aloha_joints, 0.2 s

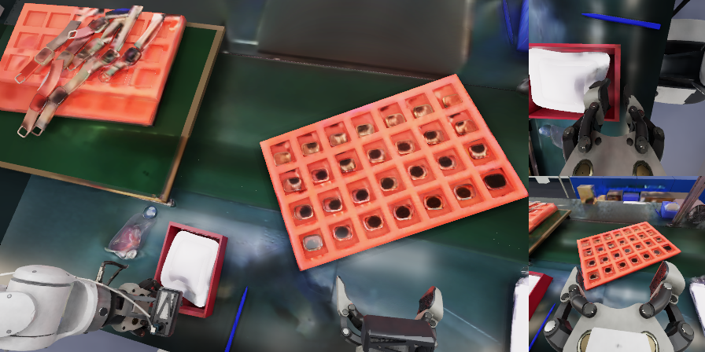R joints -126 -79 97 -135 -79 -4 17, 358 -245 198, 95 13 -27, 14 -99 0, 121. L joints 50 -30 -9 -121 56 -18 -37, 212 105 43, 4 -50 -86, -100 -8 0, 21. Camera 338 -135 710, 25 18 -95, 24 -96 -12
[0.871, -0.518, -0.158, -2.110, 0.972, -0.309, -0.641, 0.17, -2.199, -1.378, 1.685, -2.364, -1.372, -0.075, 0.288, 1.00]

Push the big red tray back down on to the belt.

[0.872, -0.523, -0.156, -2.107, 0.969, -0.310, -0.650, 0.20, -2.199, -1.378, 1.685, -2.364, -1.372, -0.075, 0.288, 1.00]
